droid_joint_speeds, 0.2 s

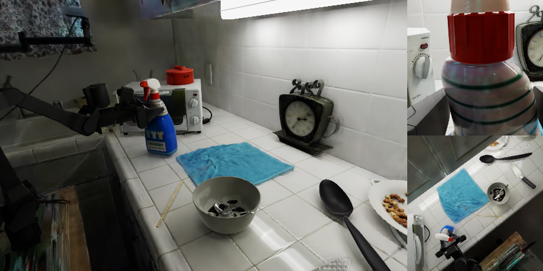R joints 20 84 45 41 27 0, 442 82 170, 99 -11 3, -11 -99 -2, 48. Camera 180 -682 388, 45 80 -38, 86 -51 -5

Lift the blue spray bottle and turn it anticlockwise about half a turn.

[0.00, -0.04, 0.06, -0.10, 0.00, 0.00, 0.94]
